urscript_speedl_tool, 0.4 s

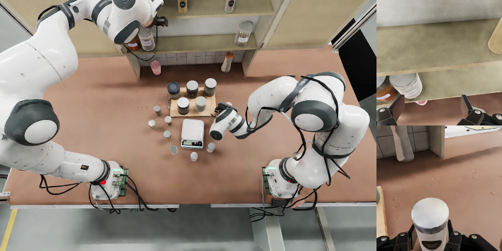R 261 1001 518, 36 54 76, 91 0 -42, 43. L -171 554 746, 5 74 67, 100 1 -9, 84. Camera 1048, -1 93 36, 100 1 0

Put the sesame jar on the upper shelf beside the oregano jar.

speedl(in_tool([0.188, -0.014, -0.066, 0.14, 0.00, -0.08]), a=5) # right
rq_move(191) # right
speedl(in_tool([-0.129, -0.221, 0.025, 0.02, -0.42, -0.05]), a=5) # left
rq_move(1) # left
